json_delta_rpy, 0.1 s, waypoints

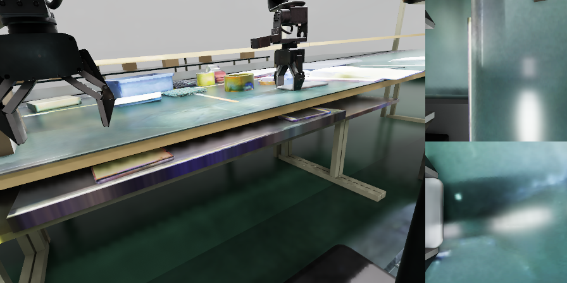R 298 -174 5, 1 0 -100, 99 -17 1, 78. L 108 447 44, 0 0 -100, 0 -100 0, 90. Camera -246 418 126, 82 -44 -35, -50 -86 -9

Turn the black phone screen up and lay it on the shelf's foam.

{"right": {"position": {"x": -3.4, "y": -0.6, "z": 26.9}, "rotation": {"roll": 0.0, "pitch": 0.1, "yaw": 0.0}, "grip": 0.35}, "left": {"position": {"x": -0.1, "y": 0.2, "z": -0.1}, "rotation": {"roll": -0.1, "pitch": -0.1, "yaw": -0.1}}}
